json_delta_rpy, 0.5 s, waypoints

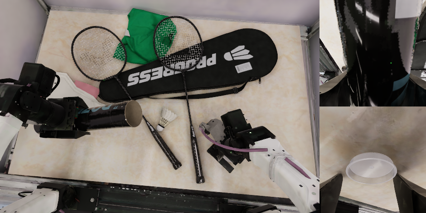R 190 -254 13, -4 -3 -100, 78 -63 -1, 78. L 238 243 168, 1 -15 -99, 100 9 -1, 62. Camera 149 3 776, 25 3 -97, 10 -99 -1

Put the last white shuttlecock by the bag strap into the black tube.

{"right": {"position": {"x": 14.0, "y": 20.2, "z": 56.3}, "rotation": {"roll": 1.3, "pitch": -1.8, "yaw": -5.2}, "grip": 0.90}, "left": {"grip": 0.23}}
